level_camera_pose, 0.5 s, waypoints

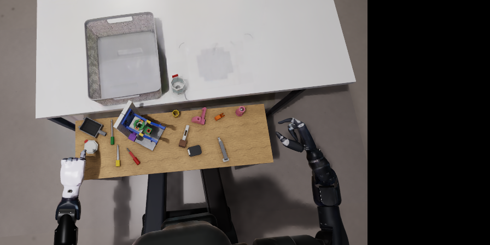R 314 875 180, -94 -32 14, 25 -34 91, 28, tips -55 89 160, -59 137 172, -48 91 112, -66 101 104, -85 106 97. L -390 1029 103, -5 74 68, 20 -65 73, 36, tips -5 91 163, -6 152 170, 13 109 112, 26 107 111, 47 108 113. Camera 1061, -1 97 22, 100 1 0
R578719295406468514525466591028t500500500i500500500m500500500r500500500l500500500 L403757276495574568520435573036t500500500i500500500m500500500r500500500l500500500

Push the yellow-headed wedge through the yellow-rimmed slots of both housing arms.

R578719295406469514525466591033i500499500 L407758277481565574550442564034
